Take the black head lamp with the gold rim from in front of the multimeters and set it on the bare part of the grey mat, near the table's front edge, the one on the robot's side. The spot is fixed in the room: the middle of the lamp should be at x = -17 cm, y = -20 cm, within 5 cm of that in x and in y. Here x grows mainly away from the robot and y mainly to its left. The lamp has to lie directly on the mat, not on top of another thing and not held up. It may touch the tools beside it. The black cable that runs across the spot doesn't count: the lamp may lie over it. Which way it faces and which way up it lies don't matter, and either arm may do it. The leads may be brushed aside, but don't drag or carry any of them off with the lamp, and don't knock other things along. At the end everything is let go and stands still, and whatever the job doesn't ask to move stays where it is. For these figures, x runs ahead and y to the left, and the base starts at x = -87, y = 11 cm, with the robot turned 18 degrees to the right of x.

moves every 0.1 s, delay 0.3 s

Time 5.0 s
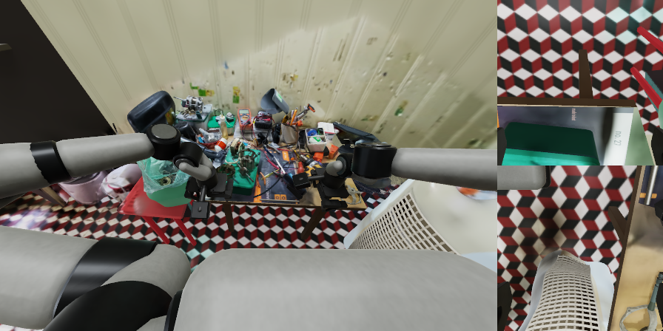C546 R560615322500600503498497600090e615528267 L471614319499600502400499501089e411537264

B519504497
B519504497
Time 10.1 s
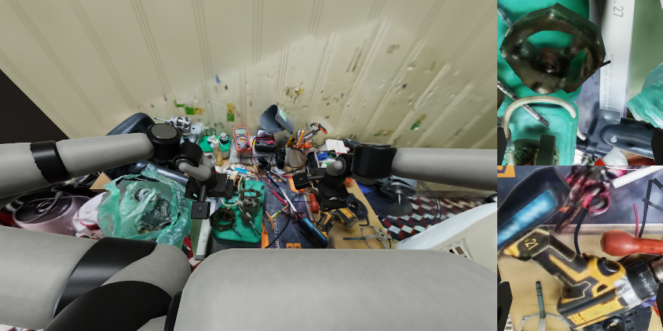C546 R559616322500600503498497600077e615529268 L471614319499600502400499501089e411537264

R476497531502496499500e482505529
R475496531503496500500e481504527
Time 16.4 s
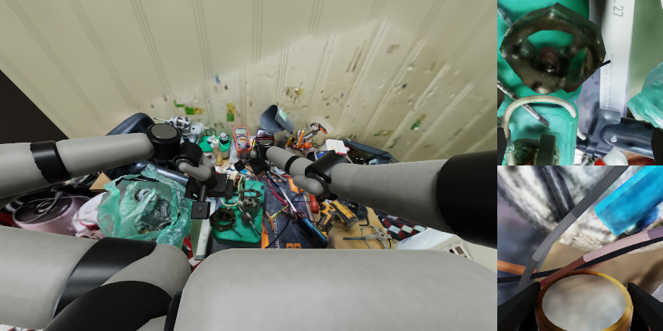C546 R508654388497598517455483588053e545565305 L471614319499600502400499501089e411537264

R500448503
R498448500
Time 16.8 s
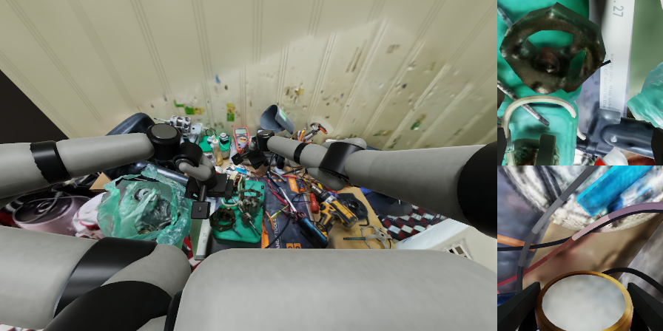C546 R505638388497598519455482587053e553557307 L471614319499600502400499501089e411537264

R498477497
R501490498
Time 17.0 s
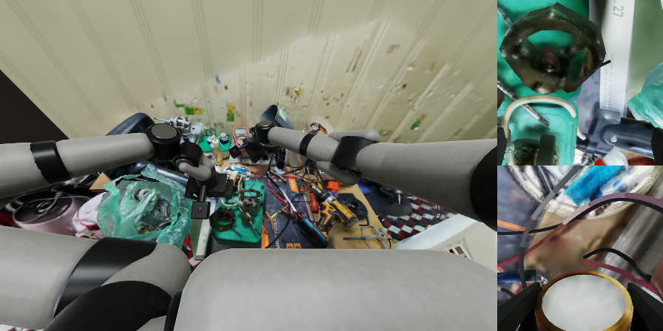C546 R504628388497598520455481587053e556553307 L471614319499600502400499501089e411537264

R503497499e500492501
R504500499
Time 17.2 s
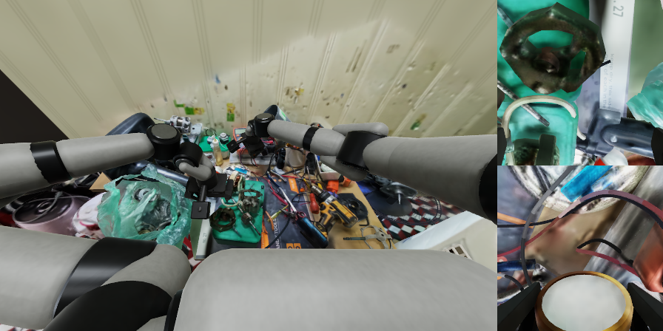C546 R502623387497598520455481587053e558551307 L471614319499600502400499501089e411537264

R504499501
R502497503
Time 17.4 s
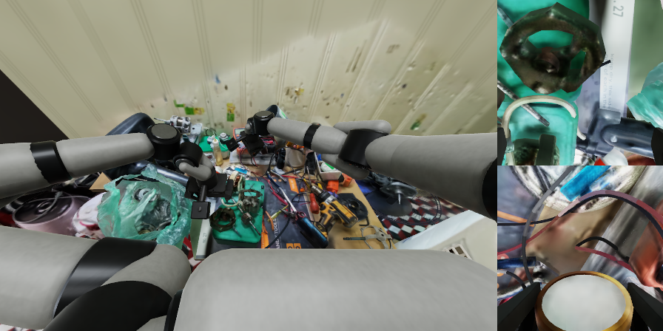C546 R502622387497598520455481587053e558550307 L471614319499600502400499501089e411537264

R502498502
R502499502
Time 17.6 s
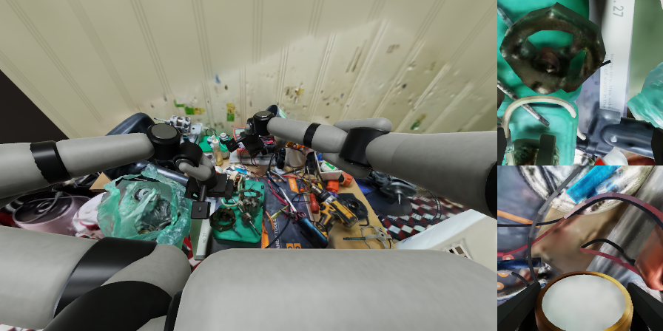C546 R502622386498598519455482587053e558549307 L471614319499600502400499501089e411537264

hold
hold
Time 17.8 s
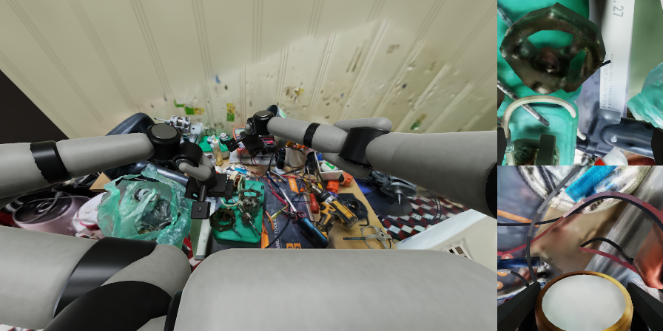C546 R502622387498598519455482587053e558549308 L471614319499600502400499501089e411537264

hold
hold
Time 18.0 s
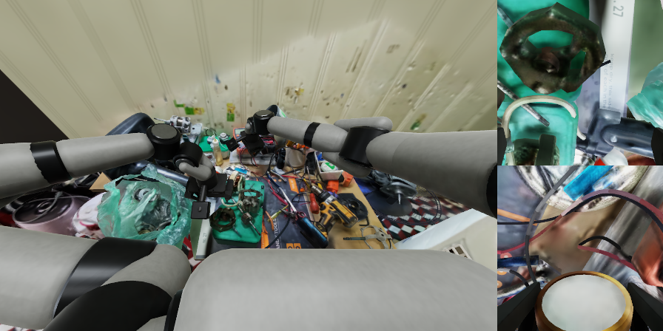C546 R503622387498598519455482587053e558549308 L471614319499600502400499501089e411537264

R500498491
R500496483499499500490
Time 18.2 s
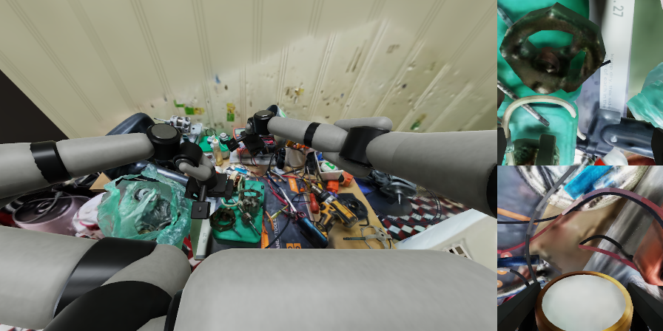C546 R503622387498598519455482588053e558549307 L471614319499600502400499501089e411537264

R502494473498499500490
R506493468497499499490
R508495469497499499490
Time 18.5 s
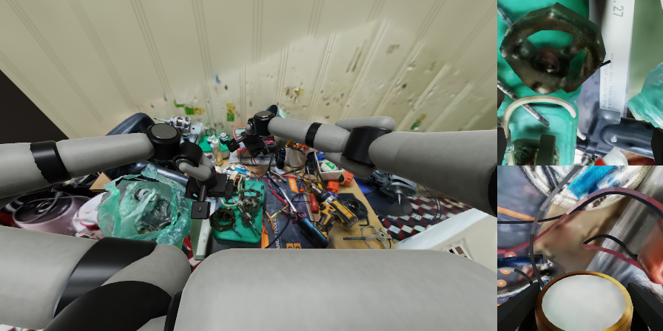C546 R503622383498598519455482587053e561548307 L471614319499600502400499501089e411537264

R511496469496500498490
R512496467496500498490
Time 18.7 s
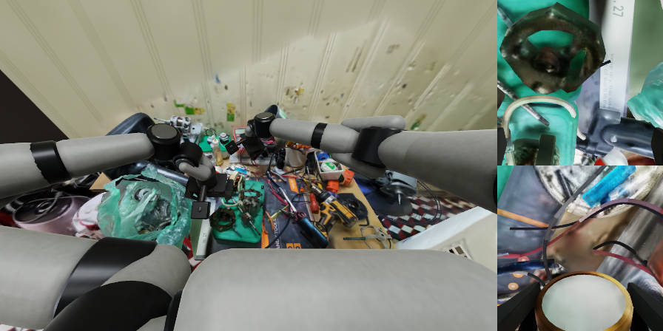C546 R503620379498598519454482587053e564548307 L471614319499600502400499501089e411537264

R510496464496499498490
R511497464495498498490
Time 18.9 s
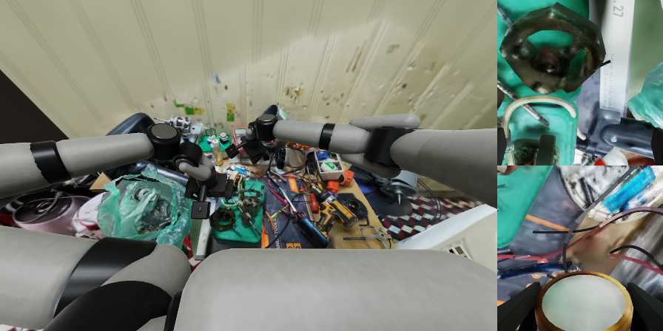C546 R504619372498599517454484587053e569546305 L471614319499600502400499501089e411537264

R512497465495499498490
R513497466495499499490
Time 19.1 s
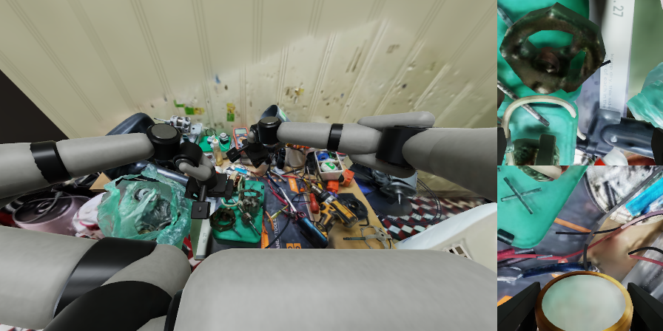C546 R506619366499599515453486587053e573545304 L471614319499600502400499501089e411537264

R512498464495499499490
R513499464495499498490
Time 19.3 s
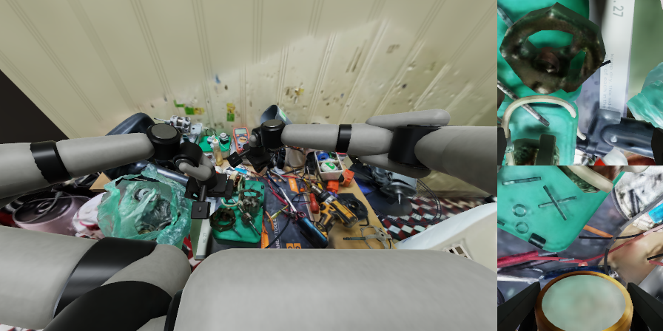C546 R508618357500599511452490587053e578543302 L471614319499600502400499501089e411537264

R512500464494498498490
R512499464494499498490
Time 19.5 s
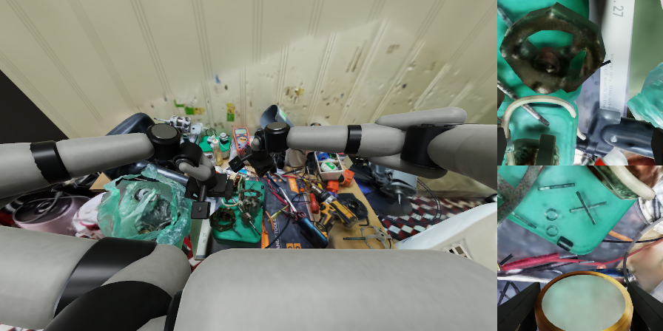C546 R510618352500600509451492587053e581541301 L471614319499600502400499501089e411537264

R512500464495499498490
R511501463495499498490
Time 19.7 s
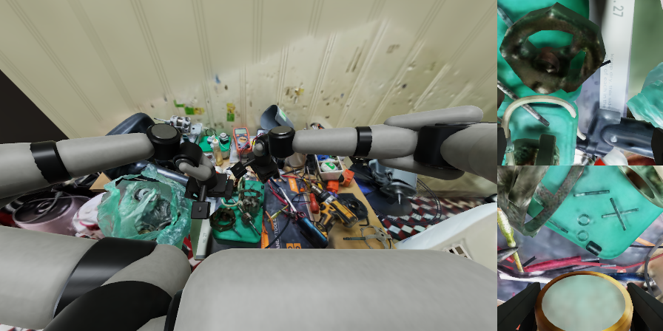C546 R512618342501600505449496586053e585540299 L471614319499600502400499501089e411537264

R511502464495499499490
R510502465496499499490
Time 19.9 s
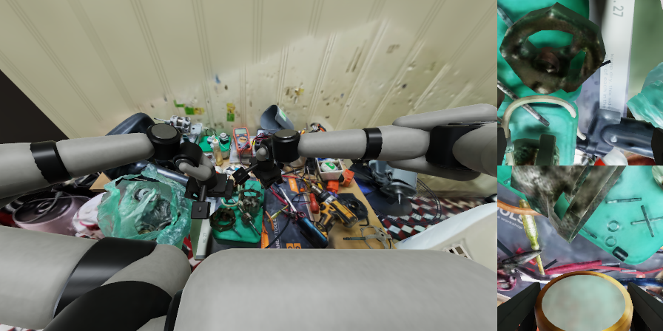C546 R514618335502600502449499586053e588538298 L471614319499600502400499501089e411537264

R510504465496499499490
R508505465497499499490
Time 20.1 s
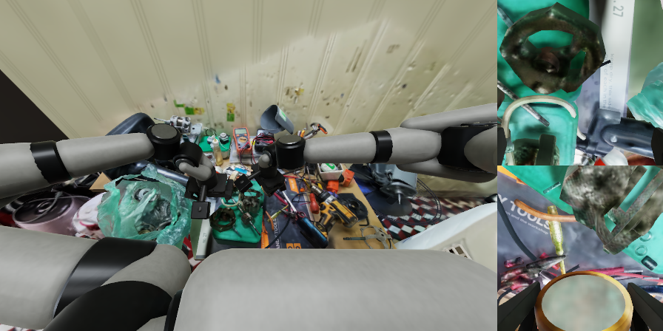C546 R516618330503600499448502586053e589538296 L471614319499600502400499501089e411537264

R508507466498499499490
R507508466498499500490
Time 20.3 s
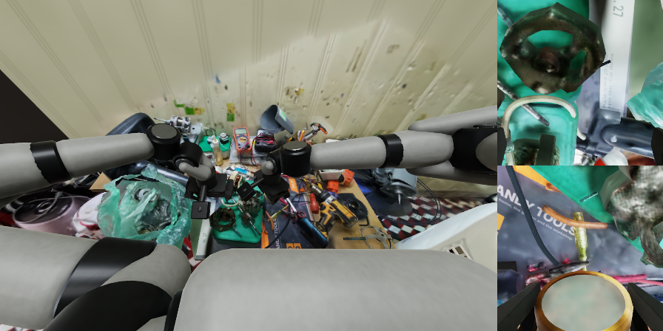C546 R518619322504600496448505585053e592537295 L471614319499600502400499501089e411537264

R506513470
R505519473
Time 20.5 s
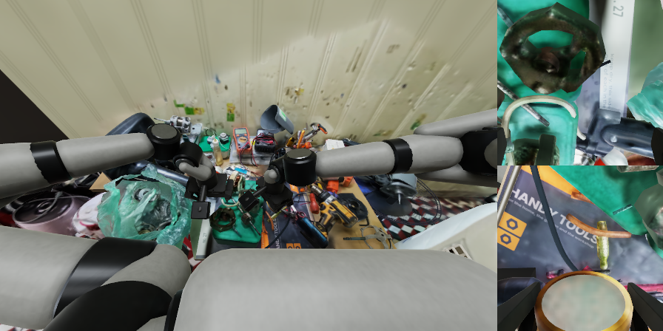C546 R521621313505600493447509584053e594537293 L471614319499600502400499501089e411537264

R505523471
R502527479
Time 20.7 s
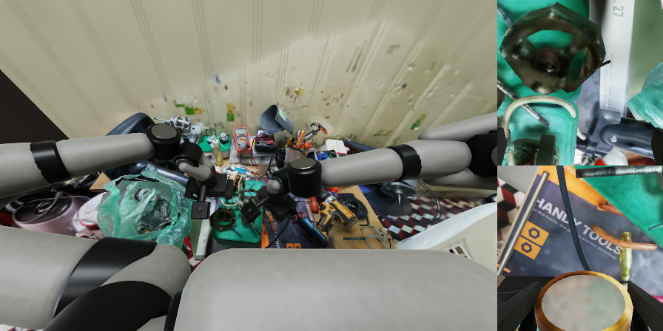C546 R522623308505600493447509584053e595537292 L471614319499600502400499501089e411537264

R500532488
R500535492
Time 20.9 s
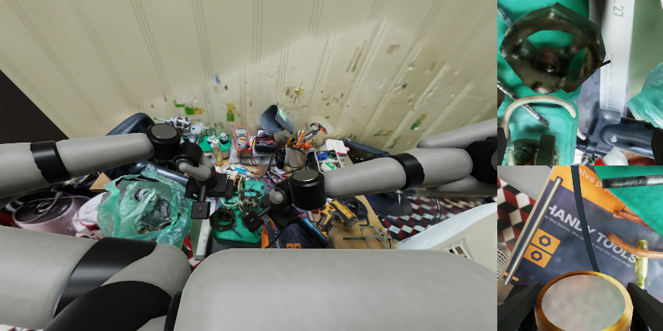C546 R524628301506600493447509584053e596540291 L471614319499600502400499501089e411537264

R499536492
R497536495
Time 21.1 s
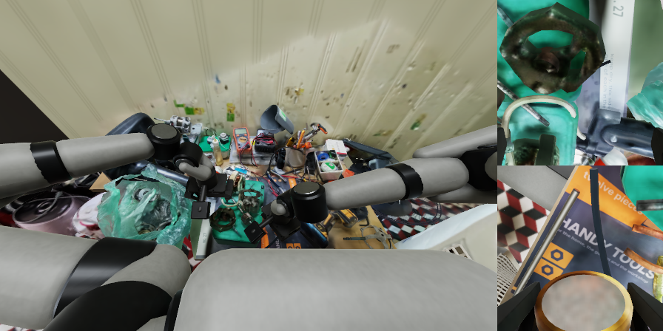C546 R525634299505600493447509585053e595544291 L471614319499600502400499501089e411537264

R497522498e494513502
R495513496
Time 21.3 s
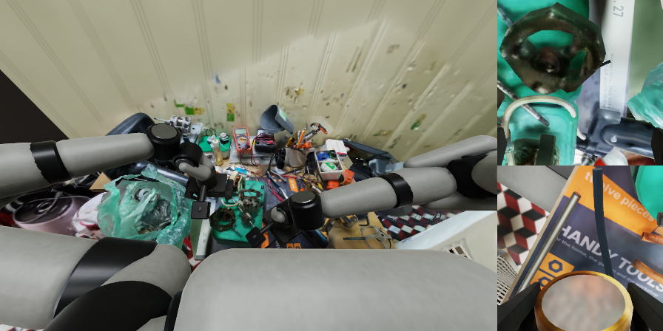C546 R525640298506600493448509585053e595547291 L471614319499600502400499501089e411537264

R494511498
R496514500
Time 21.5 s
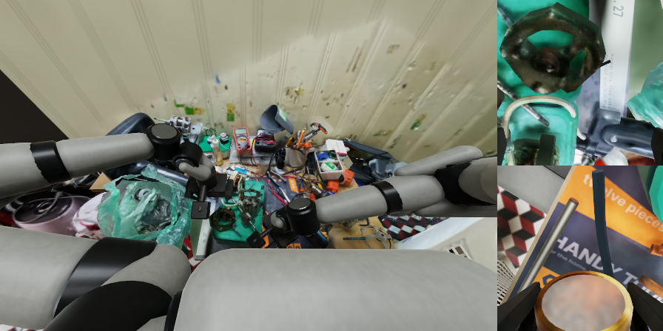C546 R526646298506600493448509585053e594551291 L471614319499600502400499501089e411537264

R497515497
R496508497
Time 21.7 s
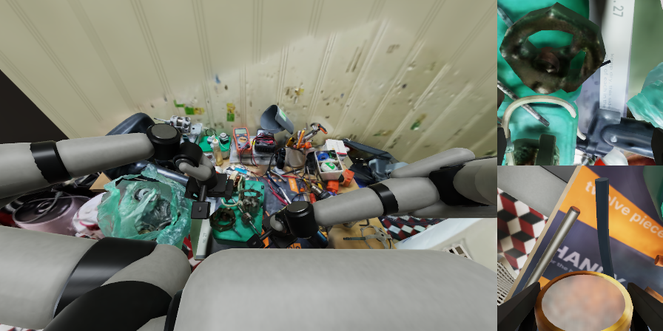C546 R525648298506600493447509585053e593553291 L471614319499600502400499501089e411537264

R495503498
R495500499500499501516
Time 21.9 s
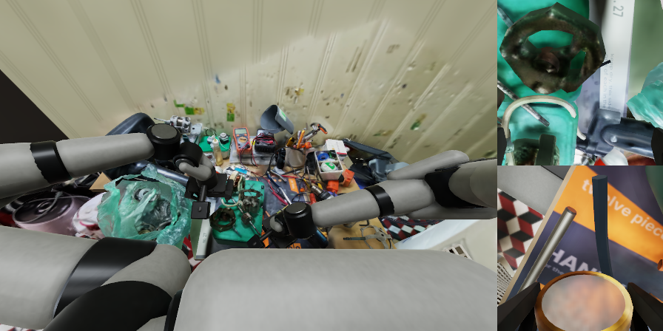C546 R526651298506600493448509585053e593554291 L471614319499600502400499501089e411537264

R496500500500499501516
R496500500500499501515
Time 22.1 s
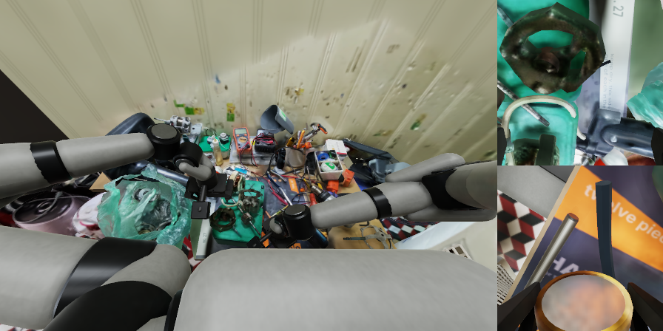C546 R526653297506600492448510585053e592555291 L471614319499600502400499501089e411537264

R497501499
R498501499
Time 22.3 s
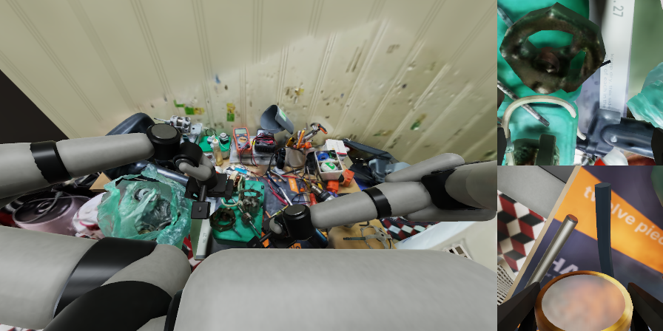C546 R525653297506600492448509585065e592555291 L471614319499600502400499501089e411537264

hold
hold
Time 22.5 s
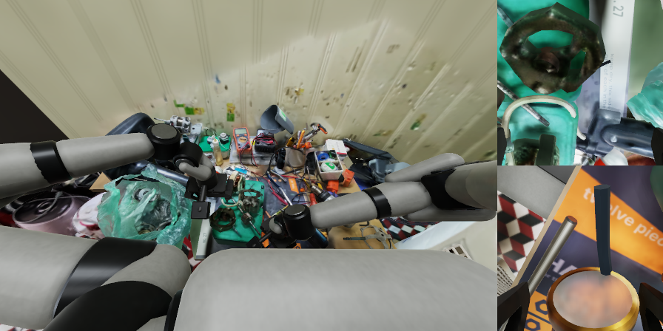C546 R525653297505600493447509584068e592555291 L471614319499600502400499501089e411537264

R499493500
R499486500
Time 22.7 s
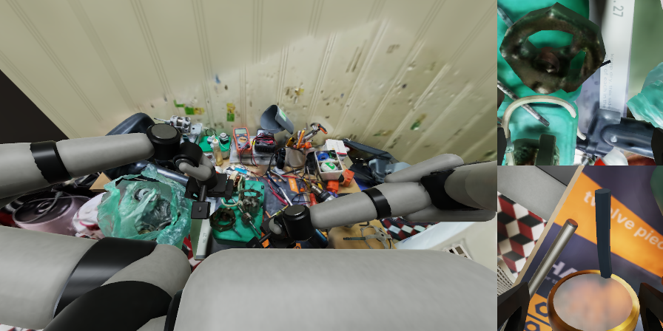C546 R525653297505600492447509584068e592556291 L471614319499600502400499501089e411537264

R500477499
R503472501
R505464501
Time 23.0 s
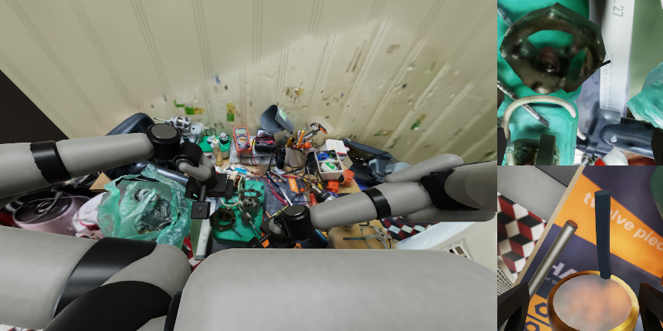C546 R524652297504600493446509584068e592555291 L471614319499600502400499501089e411537264

R504456500
R503454502
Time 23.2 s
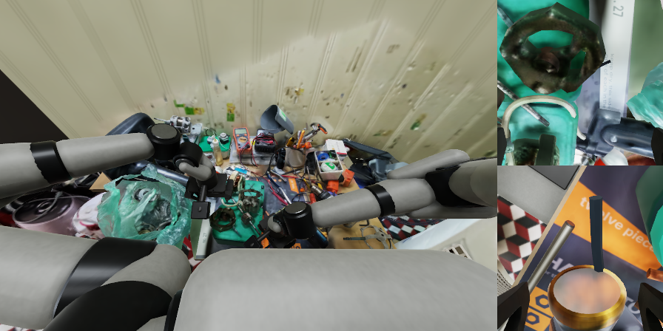C546 R523647297504600494445507583068e593552291 L471614319499600502400499501089e411537264

R504457503
R505468500
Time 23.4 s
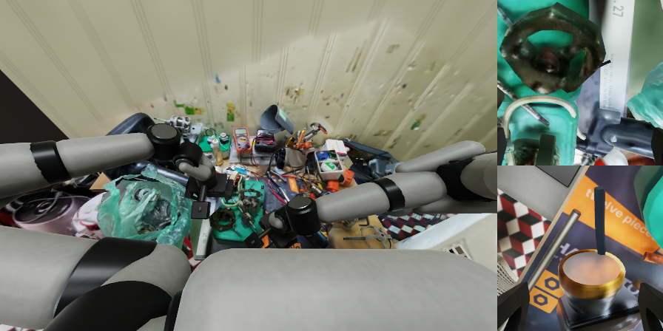C546 R523640297504600493445508583068e594547291 L471614319499600502400499501089e411537264

R504477500
R504489499
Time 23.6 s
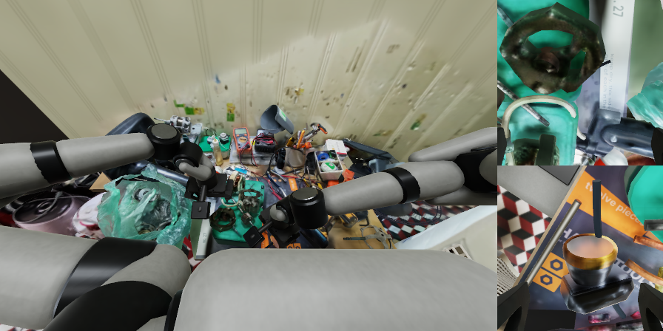C546 R523629297504600494445507583068e596540290 L471614319499600502400499501089e411537264

R503495500
R503498498
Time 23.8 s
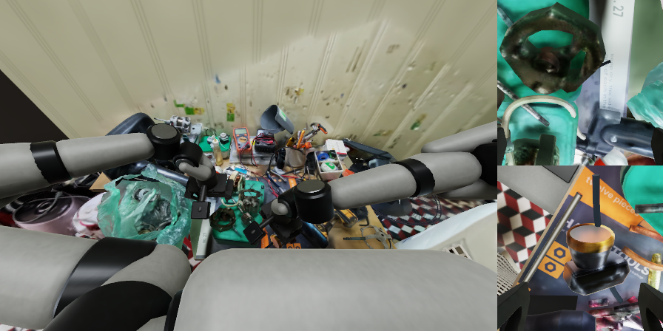C546 R523624297504600494445507583068e596537290 L471614319499600502400499501089e411537264

R503498498
R503498499
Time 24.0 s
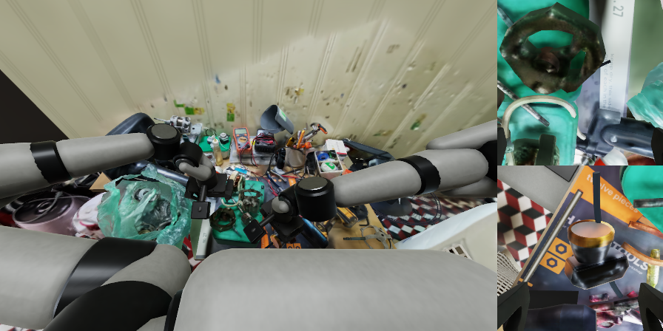C546 R523624298504600494445507583068e597536290 L471614319499600502400499501089e411537264

R503498498
R501498499
hold
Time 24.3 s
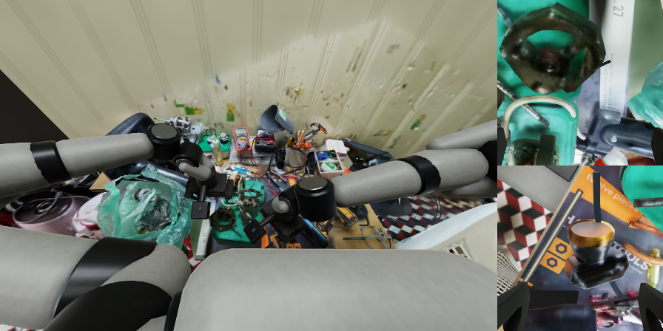C546 R524624297504600494446508584068e597536290 L471614319499600502400499501089e411537264

hold
hold
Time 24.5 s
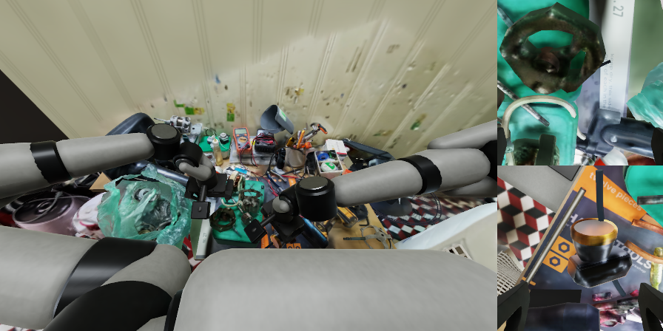C546 R524623297505600493446508584068e597536290 L471614319499600502400499501089e411537264

hold
hold
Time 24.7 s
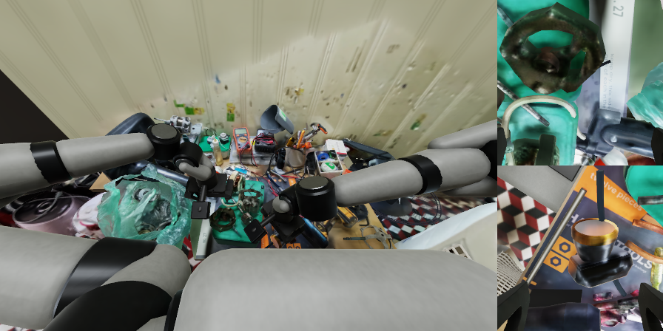C546 R524623297505600493446508584068e597536290 L471614319499600502400499501089e411537264

hold
hold
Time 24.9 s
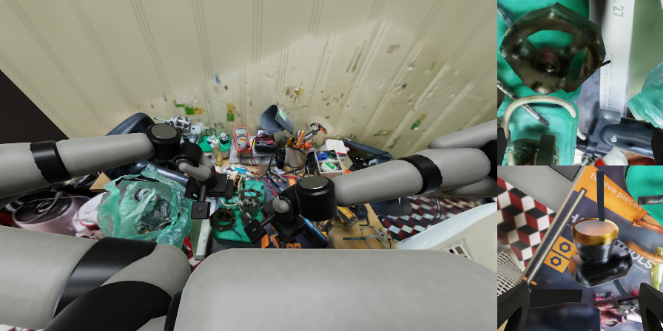C546 R524623297505600493446508584068e597536290 L471614319499600502400499501089e411537264

hold
hold
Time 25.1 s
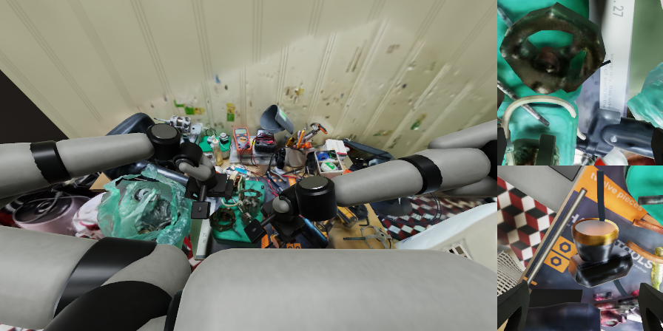C546 R524623297505600493446508584068e597536290 L471614319499600502400499501089e411537264

hold
hold
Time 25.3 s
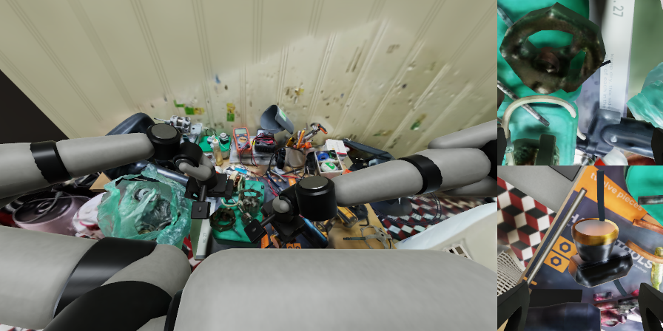C546 R524623297505600493446508584068e597536290 L471614319499600502400499501089e411537264

hold
hold
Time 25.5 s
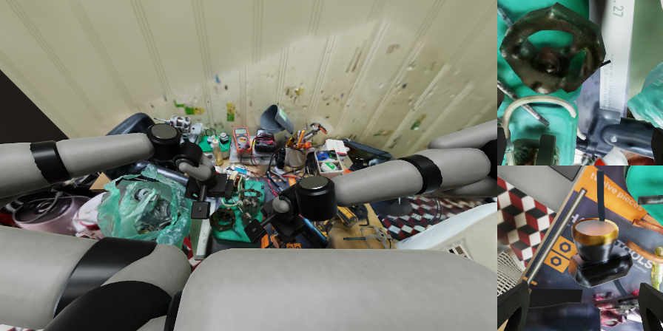C546 R524623297505600493446508584068e597536290 L471614319499600502400499501089e411537264

done
